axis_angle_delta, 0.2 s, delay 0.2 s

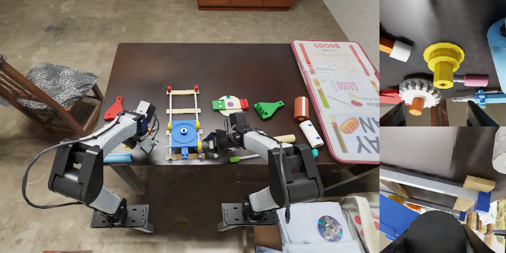R 270 -91 64, 17 72 -68, -96 -4 -28, 40. L 302 238 81, 26 43 -86, -89 45 -4, 52. Camera -98 -2 843, 51 -2 -86, -2 -100 2

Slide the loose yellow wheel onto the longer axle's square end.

right position: 0.0 0.0 0.0; gripper: 0.0
left position: -0.7 0.3 -0.2; rotation: 0.52 0.85 -0.03 2.2; gripper: 5.2
